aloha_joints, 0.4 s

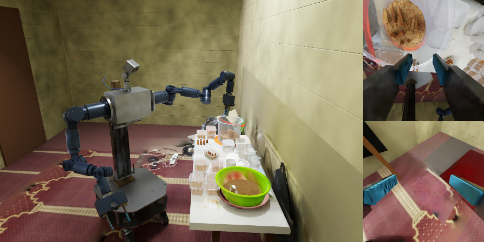R joints 112 -80 61 77 -6 -51 -143, 638 -421 -81, 74 -1 -68, -3 -100 -3, 92. L joints -159 -37 122 -72 -72 119 -64, 491 648 261, 5 -17 -98, 82 -56 14, 35. Torso joints 505. Base. Head 36 38. Camera 1603 -857 872, -70 63 -34, 67 74 0
[-2.783, -0.650, 2.122, -1.249, -1.258, 2.083, -1.124, 0.38, 1.957, -1.391, 1.056, 1.353, -0.098, -0.887, -2.497, 1.00, 0.505, 0.000, 0.000, 0.000, 0.628, 0.661]

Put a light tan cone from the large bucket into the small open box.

[-2.684, -0.683, 2.158, -1.078, -1.224, 2.033, -0.737, 0.37, 1.957, -1.391, 1.056, 1.353, -0.098, -0.887, -2.497, 1.00, 0.505, 0.000, 0.000, 0.001, 0.625, 0.661]
